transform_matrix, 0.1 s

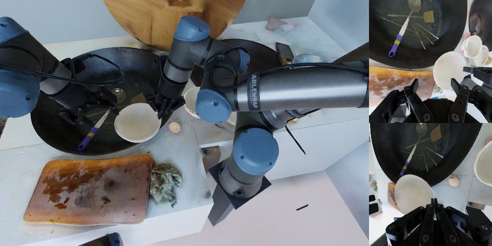R 280 -148 176, 9 33 -94, -24 -91 -34, 4. L 323 18 219, -8 -31 -95, -24 -91 33, 88. Camera -122 -1 716, 50 -30 -81, -52 -86 0
right matrix: 0.965 -0.244 0.092 0.280 -0.261 -0.909 0.326 -0.148 0.004 -0.339 -0.941 0.176; gripper: 0.004
left matrix: 0.967 -0.242 -0.082 0.323 -0.255 -0.914 -0.315 0.018 0.001 0.325 -0.946 0.219; gripper: 0.088

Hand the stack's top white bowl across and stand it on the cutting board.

right matrix: 0.965 -0.244 0.092 0.280 -0.261 -0.909 0.326 -0.148 0.004 -0.338 -0.941 0.176; gripper: 0.000
left matrix: 0.967 -0.238 -0.093 0.321 -0.255 -0.913 -0.317 0.009 -0.010 0.330 -0.944 0.193; gripper: 0.046
